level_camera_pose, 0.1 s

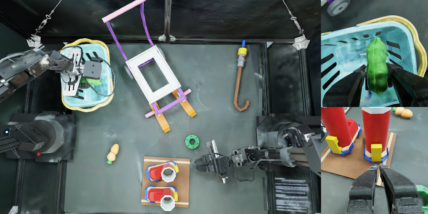R 109 797 -107, -91 34 -23, -24 0 97, 0. L -266 694 198, 25 97 -2, -5 -1 -100, 29. Camera 866, -1 99 15, 100 1 0
R527699223409534477476500597000 L433673299525597498495499400029

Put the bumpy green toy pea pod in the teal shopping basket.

L429682303526597502510500401000
